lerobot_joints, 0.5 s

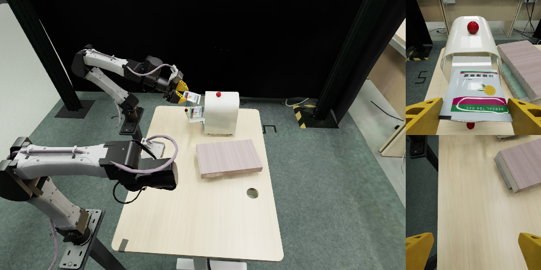R joints 7 87 84 -80 -40 -73, 263 -170 236, 1 65 -76, 99 -10 -7, 93. L joints -9 46 33 -13 -6 -3, 304 281 218, 90 -3 -43, -4 -100 -1, 68. Camera 444 -575 836, -5 69 -72, 100 6 0
{"right_j1.pos": 6.8, "right_j2.pos": 86.9, "right_j3.pos": 83.6, "right_j4.pos": -80.2, "right_j5.pos": -39.7, "right_j6.pos": -73.3, "right_grip.pos": 99, "left_j1.pos": -8.8, "left_j2.pos": 46.1, "left_j3.pos": 32.9, "left_j4.pos": -12.7, "left_j5.pos": -5.7, "left_j6.pos": -2.9, "left_grip.pos": 73}

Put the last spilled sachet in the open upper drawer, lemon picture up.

{"right_j1.pos": 6.8, "right_j2.pos": 86.8, "right_j3.pos": 83.5, "right_j4.pos": -80.2, "right_j5.pos": -39.7, "right_j6.pos": -73.3, "right_grip.pos": 100, "left_j1.pos": -7.3, "left_j2.pos": 47.0, "left_j3.pos": 31.9, "left_j4.pos": -11.8, "left_j5.pos": -5.5, "left_j6.pos": -2.9, "left_grip.pos": 69}
